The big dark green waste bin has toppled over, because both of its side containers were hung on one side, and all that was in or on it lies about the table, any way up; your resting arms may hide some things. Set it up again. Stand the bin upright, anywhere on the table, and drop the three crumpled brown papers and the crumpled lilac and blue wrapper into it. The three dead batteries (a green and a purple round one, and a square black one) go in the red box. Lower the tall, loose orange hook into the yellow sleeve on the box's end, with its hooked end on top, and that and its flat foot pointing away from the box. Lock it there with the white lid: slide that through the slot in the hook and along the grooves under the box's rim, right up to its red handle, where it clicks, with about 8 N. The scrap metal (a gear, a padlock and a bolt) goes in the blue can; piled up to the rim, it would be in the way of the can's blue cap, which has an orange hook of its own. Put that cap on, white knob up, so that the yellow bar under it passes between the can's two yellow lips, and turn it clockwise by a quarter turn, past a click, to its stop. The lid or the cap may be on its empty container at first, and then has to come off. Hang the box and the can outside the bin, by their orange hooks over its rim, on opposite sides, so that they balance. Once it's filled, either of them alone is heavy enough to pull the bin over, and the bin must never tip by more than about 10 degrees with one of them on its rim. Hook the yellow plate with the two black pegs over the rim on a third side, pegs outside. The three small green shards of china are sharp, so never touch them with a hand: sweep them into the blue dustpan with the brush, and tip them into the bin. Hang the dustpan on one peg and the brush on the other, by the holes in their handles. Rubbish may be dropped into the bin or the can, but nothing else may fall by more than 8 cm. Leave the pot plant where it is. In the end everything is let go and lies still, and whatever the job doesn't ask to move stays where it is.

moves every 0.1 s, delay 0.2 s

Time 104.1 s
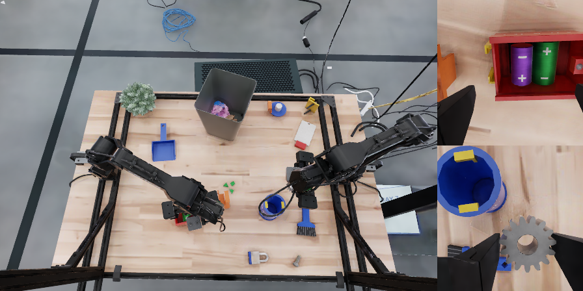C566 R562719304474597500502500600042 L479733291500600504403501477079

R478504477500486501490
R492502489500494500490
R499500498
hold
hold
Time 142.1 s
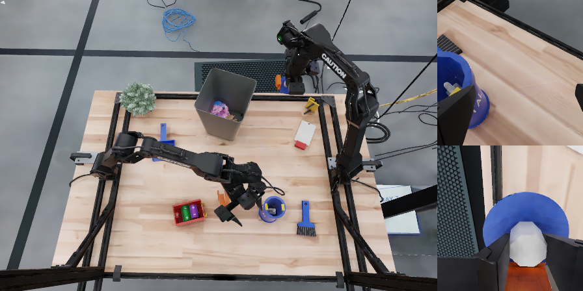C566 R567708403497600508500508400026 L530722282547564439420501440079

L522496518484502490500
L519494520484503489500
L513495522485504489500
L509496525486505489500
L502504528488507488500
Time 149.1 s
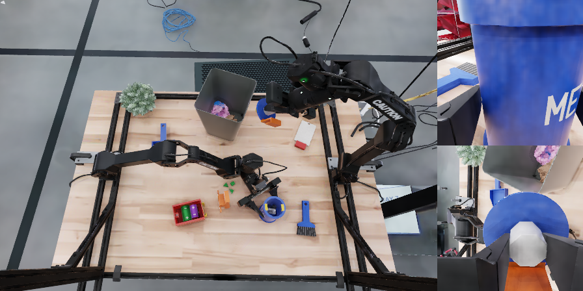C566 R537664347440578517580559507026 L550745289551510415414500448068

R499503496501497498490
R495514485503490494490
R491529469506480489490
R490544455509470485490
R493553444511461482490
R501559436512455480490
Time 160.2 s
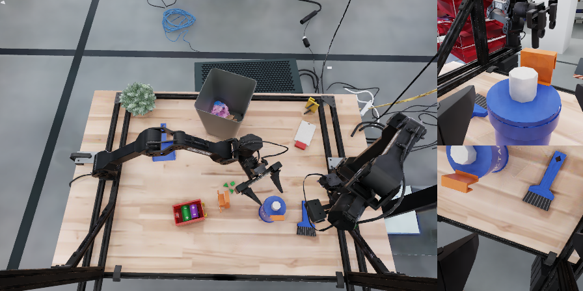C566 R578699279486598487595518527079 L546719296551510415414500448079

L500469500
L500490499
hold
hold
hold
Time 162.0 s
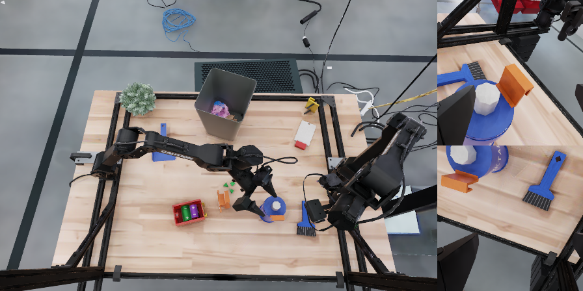C566 R578699279486598487595517527079 L540711287566545440449468420079

L462518507511480520500
L459515510512481518500
L458511513513482515500
L459508515514484513500
L462505517514486510500
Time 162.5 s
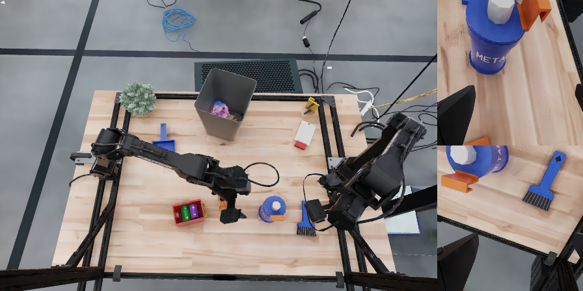C566 R578699279486598487595517527079 L522719290560576474489475404079

L466502516512489508500
L472500514510491506500
L479499510508493504500
L487499506505496502500
L495499502
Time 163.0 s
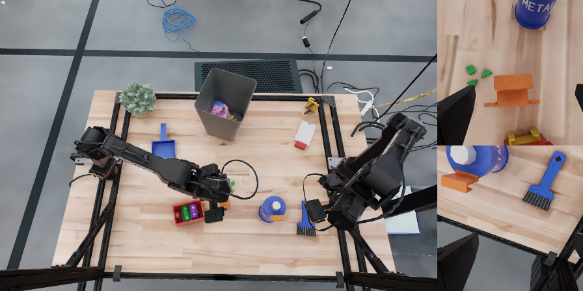C566 R578699279486598487595517527079 L505720298551586503511497401079

hold
hold
hold
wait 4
L505510501500500500487
L511518503500499500487
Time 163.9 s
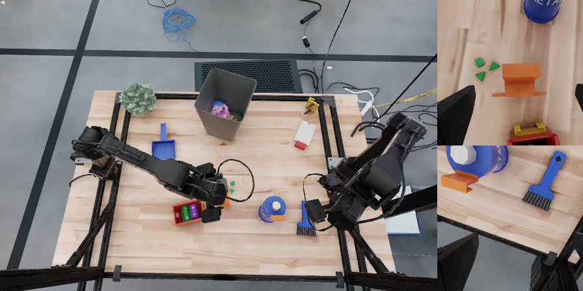C566 R578699279486598487595517527079 L503719299550587507513500401079

L513523503500499500491
L512522502
L510517501
L508514501
L505510501
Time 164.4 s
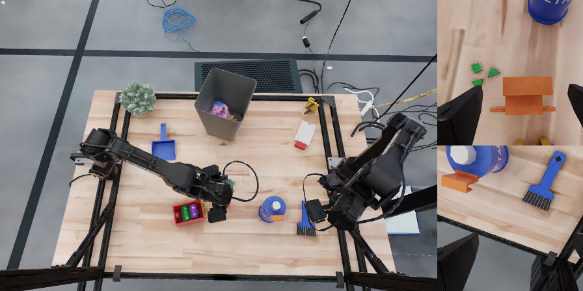C566 R578699279486598487595517527079 L507728300550586507514500401067

L504508501
L502505500
L502504500
L501502500500500500460
L501501500500500500460
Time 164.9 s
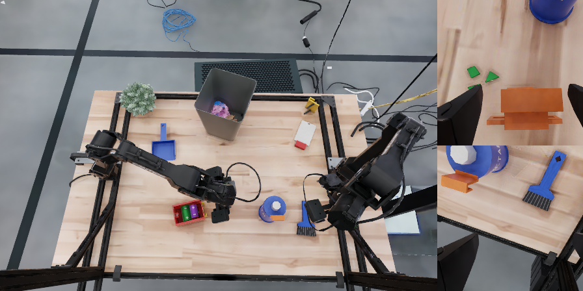C566 R578699279486598487595517527079 L510732300550587507514500401067

L500501499500501500460
L500500499500501500461
L499500500500500500461
L499501501500500500461
L499478500
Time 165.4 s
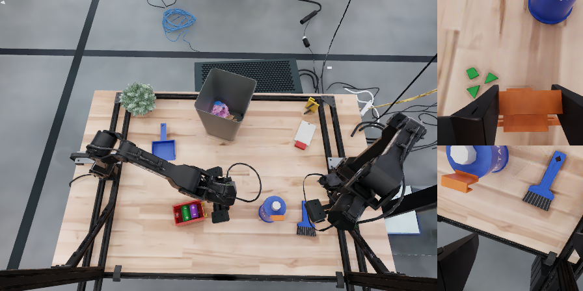C566 R578699279486598487595517527079 L510732300550586507513500401040

L499455500
L500464500
L499488500
hold
hold
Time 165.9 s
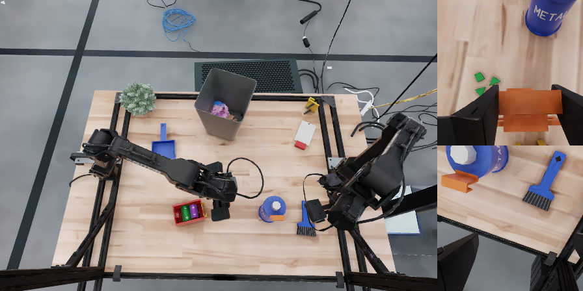C566 R578699279486598487595517527079 L510721300550586507513500401040

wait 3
L497495495500497500490
L491485485500491500490
L489482482499489500490
L493490490499494500490
L498498498
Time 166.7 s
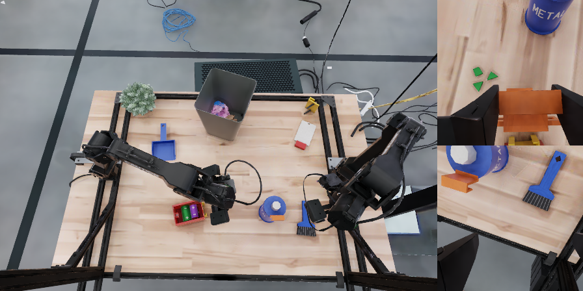C566 R578699279486598487595518527079 L508718296549586511520500402040

hold
hold
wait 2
L494503499
L479513496
L466520496
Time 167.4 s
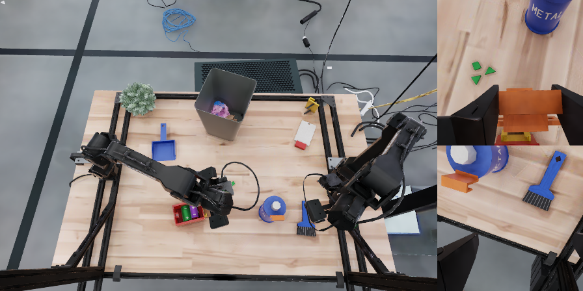C566 R578699279486598487595518527079 L506717295549586512524500403040

L470518497
L485508499
L497502500
hold
hold
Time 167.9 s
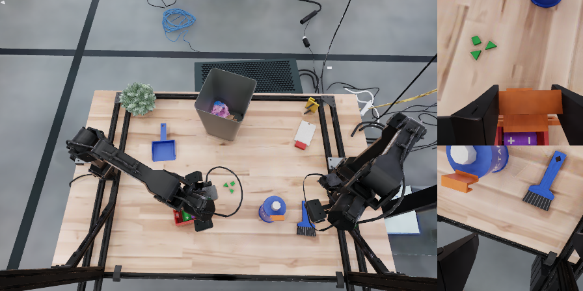C566 R578699279486598487595518527079 L495723294549586512523500403040

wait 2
L500501500
L499504500
L500505500500501500490
L500506500
L499505500
L500504500
L500505500
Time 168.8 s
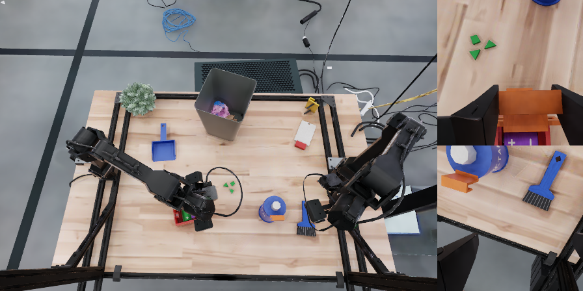C566 R578699279486598487595518527079 L495724294549586512523500403040

L500505500
L500506500
L500505500
L500505499
L500505499
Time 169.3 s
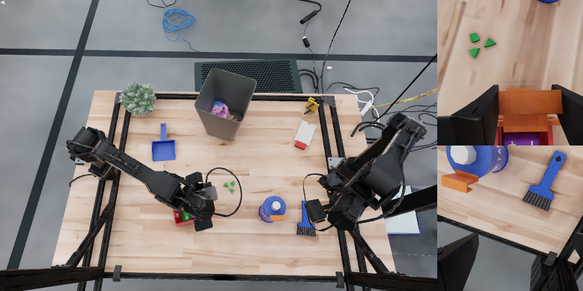C566 R578699279486598487595518527079 L495727294549586512523500403040

L501506500
L500506500
L500505500
L500505500
L500506500
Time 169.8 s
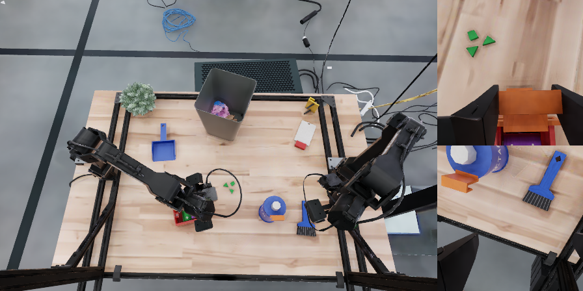C566 R578699279486598487595518527079 L495729294549586512523500403040

L500506499
L500506499
L501505500
L500503500
hold
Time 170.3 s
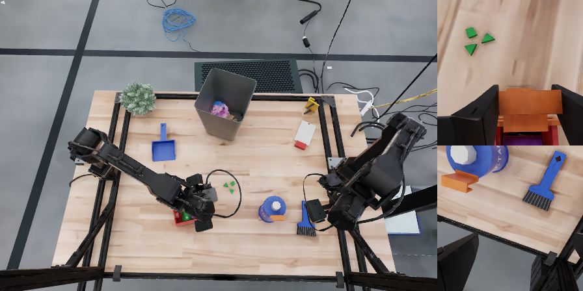C566 R578699279486598487595518527079 L495732294549586512523500403040

hold
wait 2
L500500500500500500514
L500500499500500501511
L500500500500500500510
hold
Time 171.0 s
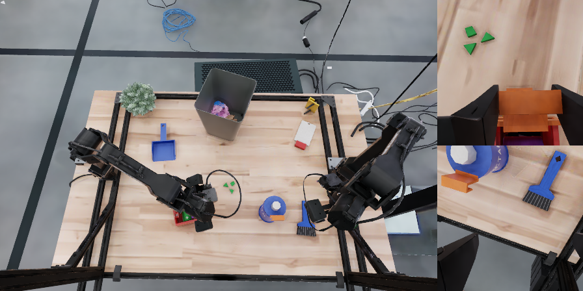C566 R578699279486598487595518527079 L495732294549586512523500403044

hold
hold
L498487499
L495475500
L493467498500500500531
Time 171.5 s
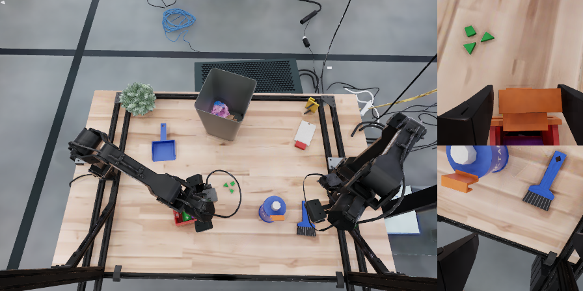C566 R578699279486598487595518527079 L495732294549586512523500403049

L492468499500500500531
L495481499500500500520
L499493500
hold
hold
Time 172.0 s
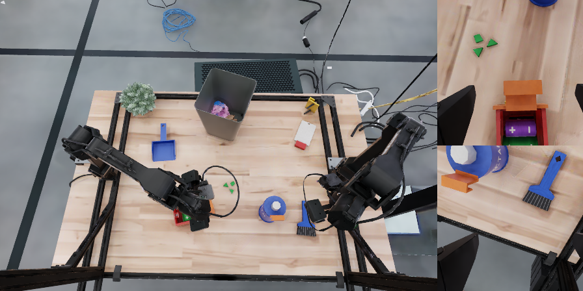C566 R578699279486598487595518527079 L492719294549587512522501402079

hold
R495505504502502501500
R484519516507508500500
R472537535514516499500
R466552555521523498500
R470560573525527497500
R483563588528529494500
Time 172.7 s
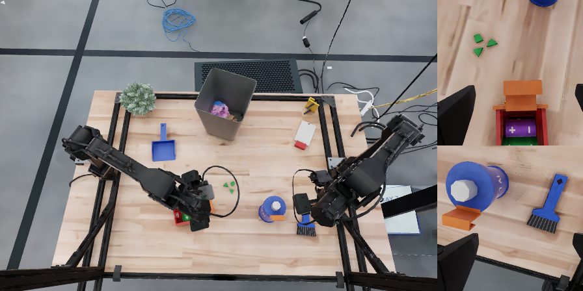C566 R571709289486599502598514514079 L492719294549587512522501402079

R500560595528529492500
R518554594527527490500
R533544584524523488500
R541533568520519488500
R538522548515514490500
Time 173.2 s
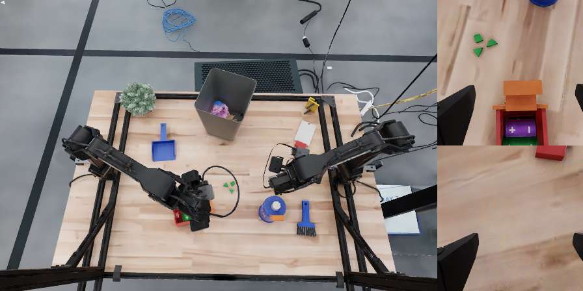C566 R571737333510587548596505472079 L492719294549587512522501402079

R525512528509508494500
R510505511503503497500
R503501502
hold
hold
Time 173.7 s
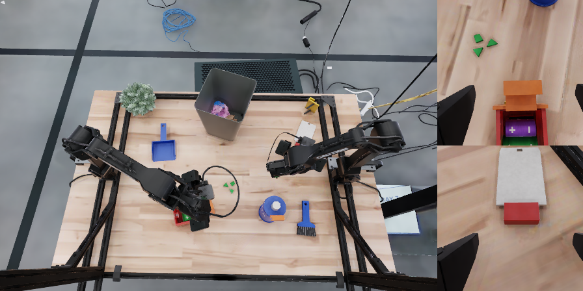C566 R583745350529575560590500456079 L492719294549587512522501402079

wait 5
R501505504501500501491
R502509508501499501491
R503510510501499500494
R503510510
R504510510
R504511510
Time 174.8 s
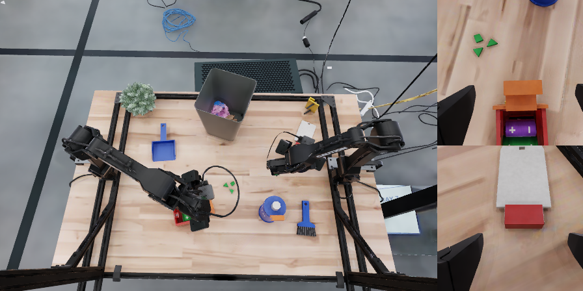C566 R584748352528575560590501457071 L492719294549587512522501403079

R504511509
R503508506
R503507506
R503508508
R504508508
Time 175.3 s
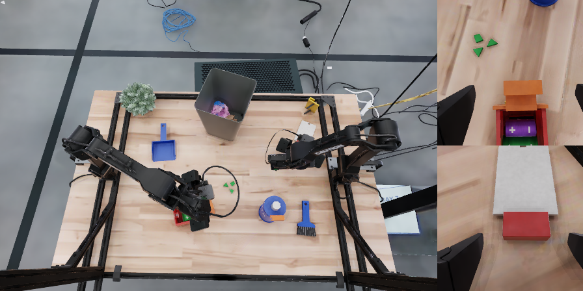C566 R586753356528575560590501457071 L492719294549587512522501403079

R502506505
R502504503
R502504503
R501502502500500500460
R501500500500500500460
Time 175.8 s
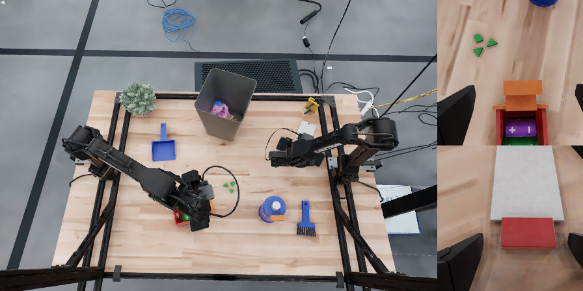C566 R587756359528575560590501457071 L492719294549587512522501403079

R501500500501500500460
R500500500500500500460
R500500500500500500460
R500500500500500500460
R501477500
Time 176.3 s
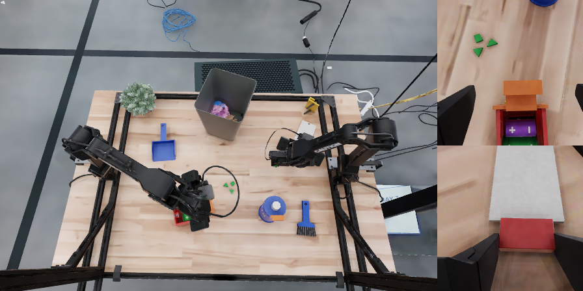C566 R587756359528575560590501457044 L492719294549587512522501403079

R501455500
R501466500
R501489500
hold
hold
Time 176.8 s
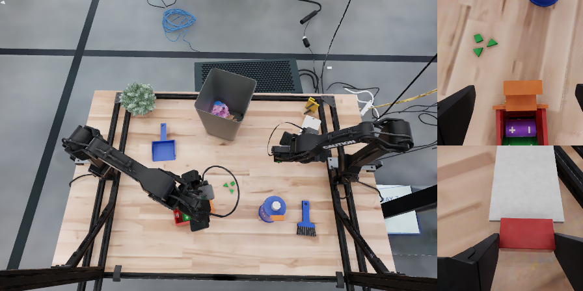C566 R588745359529574560590500457044 L492719294549587512522501403079

hold
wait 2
L495505497
L481517490499500501500
L465530484
L453539483500499501500
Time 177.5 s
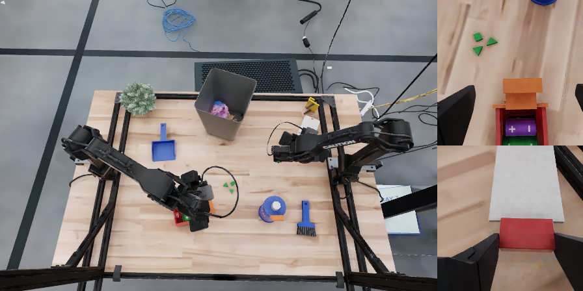C566 R587745359528575560590501457044 L491721293549587512522501402079

L449541487
L454535493
L470523498
L488509500
L498501500
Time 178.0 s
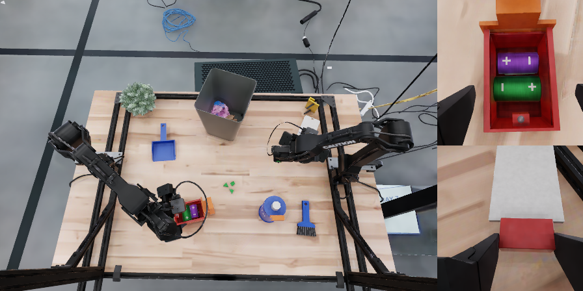C566 R587745359528575560590501457044 L469737287548587512523501403079

hold
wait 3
L501502500
L503506500
L503507500
L501505501
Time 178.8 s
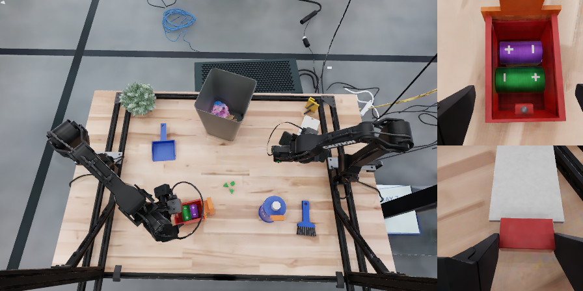C566 R587745359528575560590501457044 L467739287549587512523501403079

L500502500
hold
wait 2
L504506500
L508512501499500500500
L509516502
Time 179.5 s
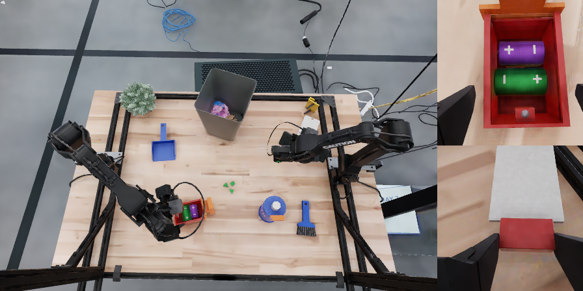C566 R587745359528575560590501457044 L468741287549587512523501403079

L508516503
L507513502
L504508501
L503506501
L503506501
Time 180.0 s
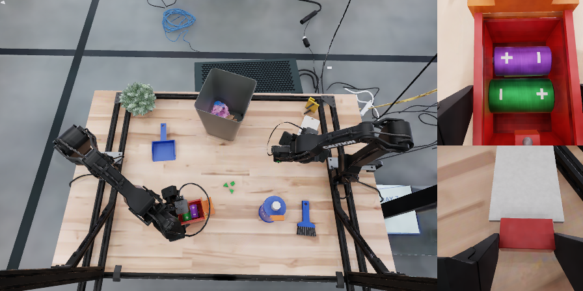C566 R587745359528575560590501457044 L472747288548587511523500403079

L503507501
L502505501
L502505501
L502505501
L502504500
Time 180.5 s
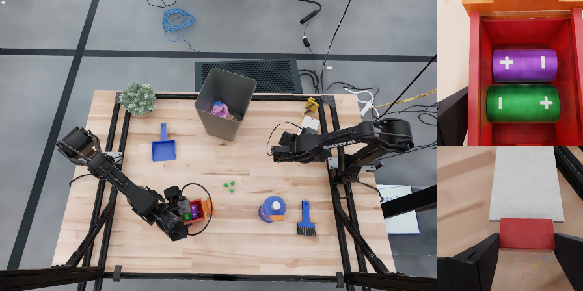C566 R587745359528575560590501457044 L473750289548587511523500403079

L502504500
L502503501
L501501500500500500460
L500501500500500500460
L499501500500500500460
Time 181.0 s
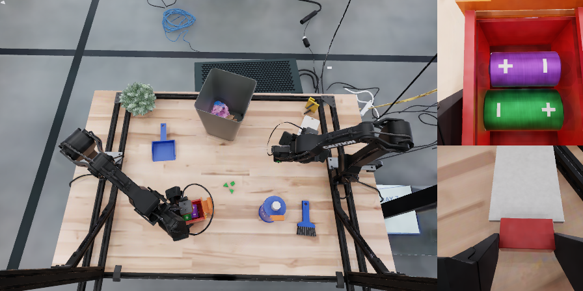C566 R587745359528575560590501457044 L474751289548587511523500403076

L499501500500500500460
L500500500500500500460
hold
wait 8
L492488496
L484476492
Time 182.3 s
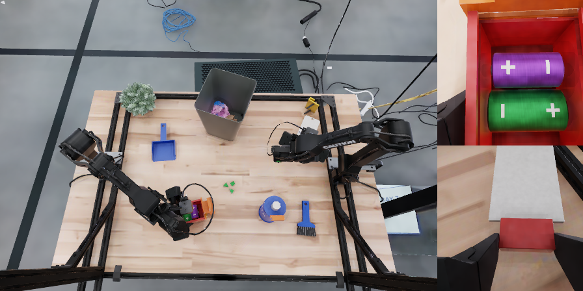C566 R587745359528575560590501457044 L475751289549587512523500403072

L475481487
L473492488
L474499490
L486498494
L489499496499500499490
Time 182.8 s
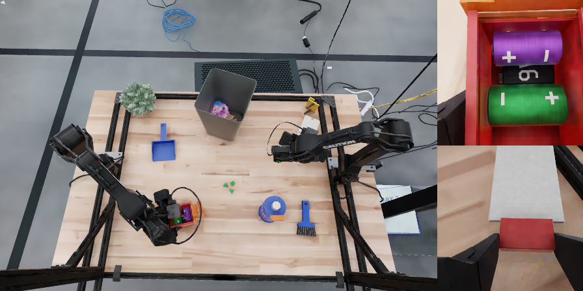C566 R587745359528575560590501457044 L464746285548587512522501403072

L488499496
L487499496
L491498497
L492498498
L494498498
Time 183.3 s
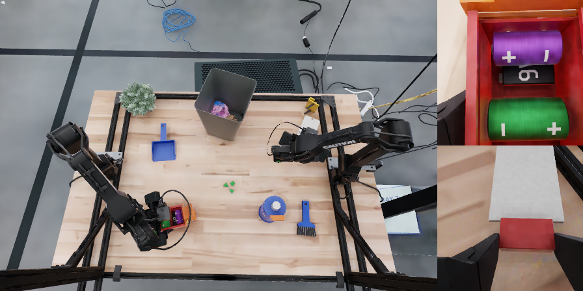C566 R587745359528575560590501457044 L457746283548587511522500403072

L495498498
L496498498
L497499499
L497499499
L496499499
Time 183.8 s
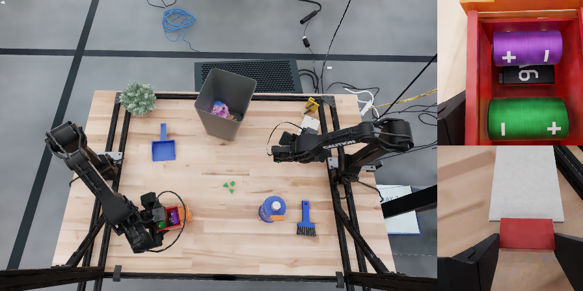C566 R587745359528575560590501457044 L454746282548587511522500403072

L498498499
L501498499
L501498499
L501498499
L501498499
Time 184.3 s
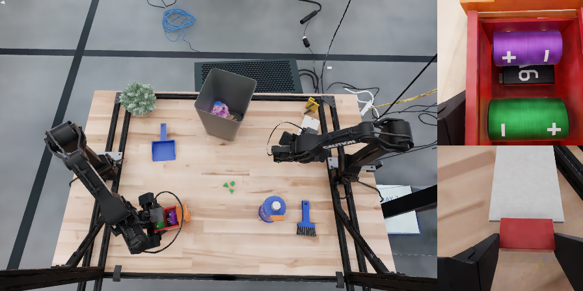C566 R587745359528575560590501457044 L452746282548587511523500403072

L502498500
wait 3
L500504499499501500490
L500507499
L501508500
L501507501
L501504500
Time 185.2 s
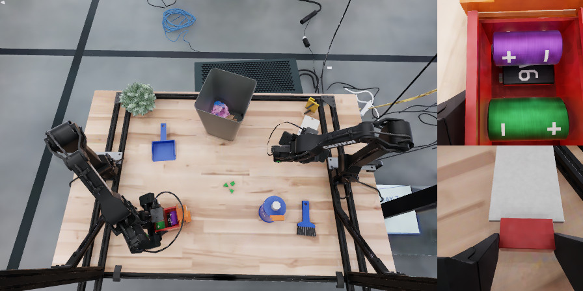C566 R587745359528575560590501457044 L453748282549587510522499402072

L500504500
L500505500
L500505500
L500504500
L500504500
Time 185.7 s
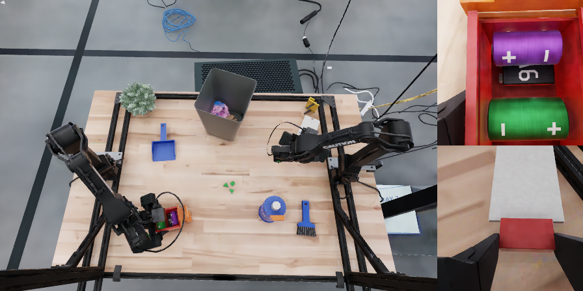C566 R587745359528575560590501457044 L453750282549587510522499402072

L500502500
hold
hold
hold
R501480500
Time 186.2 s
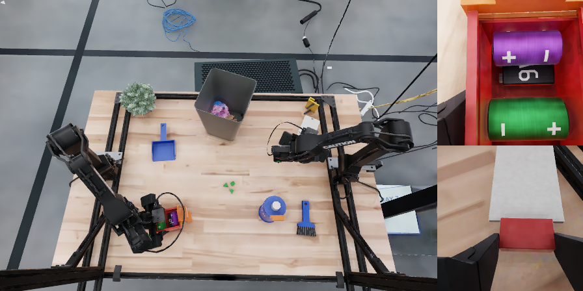C566 R587745359528575560590501457044 L453751282549587510522499402072

R501460499
R501449500
R502450500
R501470500
R500490500
hold
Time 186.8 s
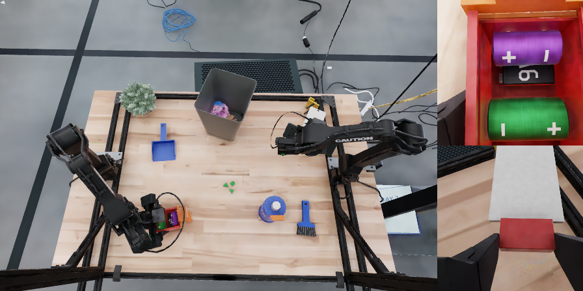C566 R588726359529575560590500457044 L453751282549587510522499402072

hold
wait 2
R499500500500499500490
R496502498499497500490
R491505497497495500490
R484508495495492500490
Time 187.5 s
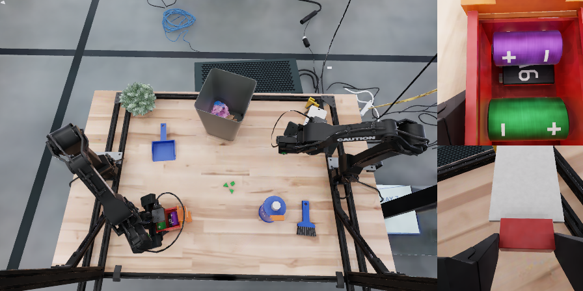C566 R587725359528575560591501458044 L453751282549587510522499402072

R479510493494488500490
R474511491493485500490
R470512488492483500490
R466513486492481500490
R463514484492478500490
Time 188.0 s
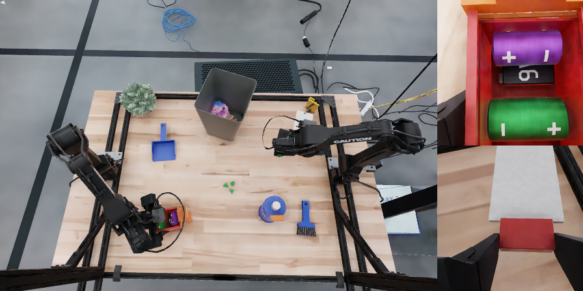C566 R578730356517580557597497475044 L453751282549587510522499402072

R460514481492476501490
R457513478492473502490
R456512476493471502490
R455511473494469503490
R454510470495468503490
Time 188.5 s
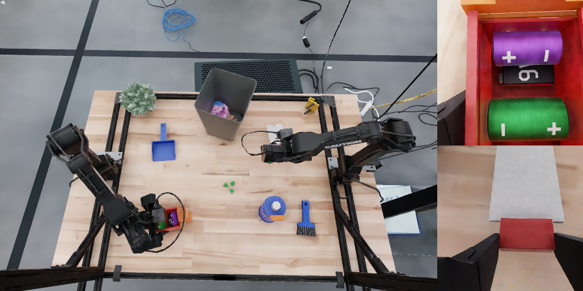C566 R559737347495588547599497516044 L453751282549587510522499402072

R454508467496467504490
R455506466497467505490
R457504464499466507490
R459502463501466508490
R461501461502466508490
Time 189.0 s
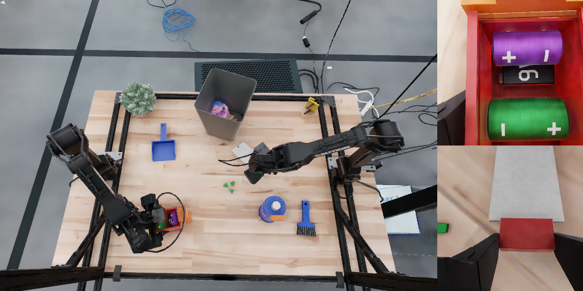C566 R537742332468590528575505566044 L453751282549587510522499402072

R464499461503468509490
R467497461503469510490
R471496463504471510490
R475495464505473510490
R478494466505475511490
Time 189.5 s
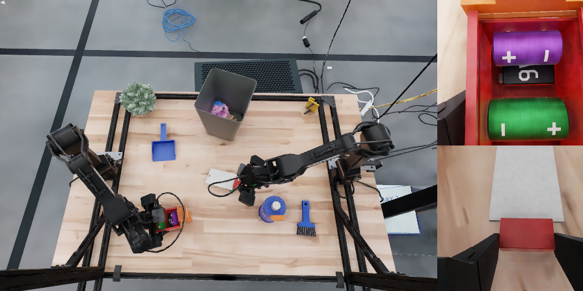C566 R519743313445584506526510596044 L453751282549587510522499402072

R481494469505478510490
R484494473505480509490
R488494477504483508490
R491495481503487507490
R493496486502491506490
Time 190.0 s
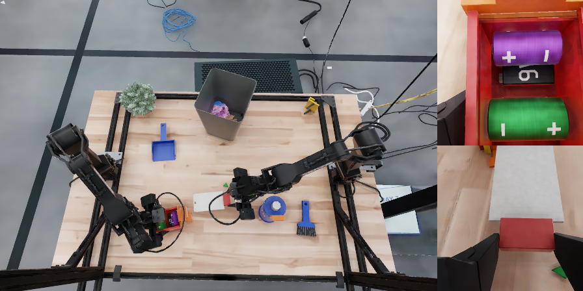C566 R509741298434574488486503599044 L453751282549587510522499402072

R496497492501495503490
R498498497
hold
hold
hold
